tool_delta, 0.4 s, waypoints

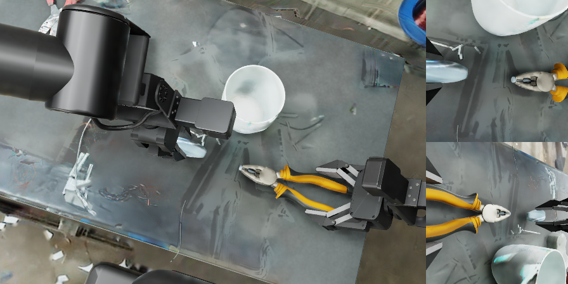R 241 818 136, -70 68 21, 30 2 95, 68. L 10 816 214, 33 94 -9, -25 -1 -97, 26. Camera 860, 8 96 26, 100 -8 0

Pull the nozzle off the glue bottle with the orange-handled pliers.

R566528449498493498462 L421430438502500499474
